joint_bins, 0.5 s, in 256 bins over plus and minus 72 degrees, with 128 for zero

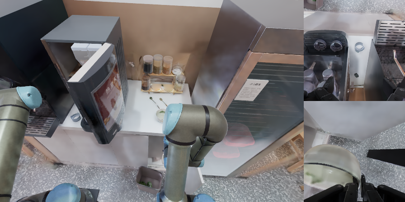R joints 90 -58 146 -171 -96 -107, 301 -196 -126, -13 -10 -99, -94 -30 15, 7. L joints 110 -115 106 -111 -100 17, 371 529 444, 51 1 -86, -2 100 0, 88. Camera -93 -59 969, 69 2 -73, 6 -100 3

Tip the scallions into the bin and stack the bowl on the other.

121 74 130 170 147 153 1 128 128 128 128 128 128 255
